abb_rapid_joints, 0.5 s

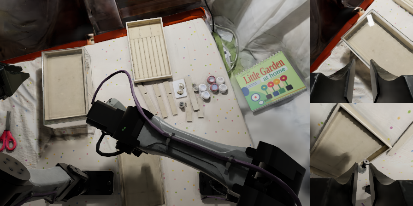R joints 65 98 71 -56 0 17, 113 43 83, 4 10 -99, 75 -66 -4, 19. L joints 49 93 71 -61 62 83, 299 369 170, 70 -54 -46, -61 -79 -1, 25. Camera 67 5 771, 24 0 -97, 0 -100 0
T_ROB_R: MoveAbsJ [65.3,98.1,70.8,-56.3,-0.3,16.9], vmax, fine, tool0;
T_ROB_R: g_MoveTo 18.7;
T_ROB_L: MoveAbsJ [49.0,93.1,71.0,-61.3,62.4,82.9], vmax, fine, tool0;
T_ROB_L: g_MoveTo 25.3;

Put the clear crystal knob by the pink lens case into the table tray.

T_ROB_R: MoveAbsJ [70.7,104.3,67.6,-48.7,1.1,21.4], vmax, fine, tool0;
T_ROB_R: g_MoveTo 5.7;
T_ROB_L: g_MoveTo 25.8;
